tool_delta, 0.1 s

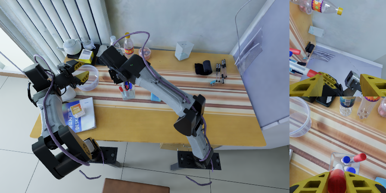R -104 578 427, -23 79 57, 92 -2 40, 16. L -262 540 428, 68 12 72, -17 -93 31, 43. Camera 826, 1 88 47, 100 -1 0

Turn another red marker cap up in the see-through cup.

R497496521502498500495 L500500500500500500501
